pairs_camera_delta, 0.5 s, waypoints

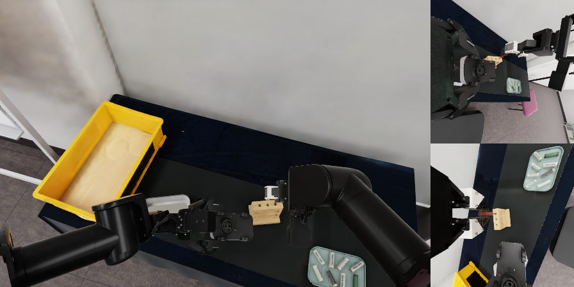R 199 161 977, 1 19 98, -100 -3 1, 21. L 35 238 875, 72 22 66, -1 95 -31, 76. Camera 1058, 0 -53 -84

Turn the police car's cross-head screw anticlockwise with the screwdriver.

R: position x=-1 y=+11 z=+16 rotation rx=-0.1 ry=+0.0 rz=-0.1 grip=-21 | L: position x=+0 y=+0 z=+0 rotation rx=+0.0 ry=-0.1 rz=+0.0 grip=-40
